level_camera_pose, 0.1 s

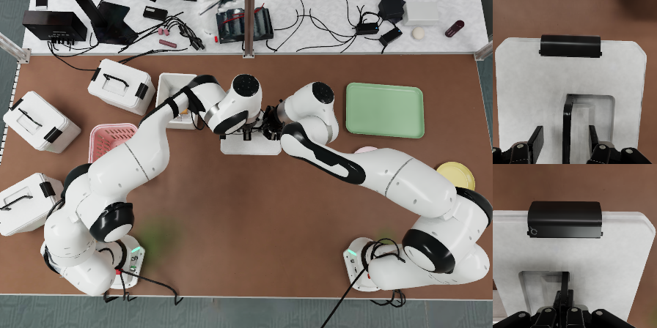R 61 1016 338, -41 91 -1, 1 0 -100, 8. L 6 1016 337, 0 100 0, -1 0 100, 51. Camera 1302, 0 98 19, 100 0 0
R515754334459591499501500400008 L501754334500600500499500600051

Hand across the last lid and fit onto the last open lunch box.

R515754334459591499501500400000 L501754334500600499499501600050
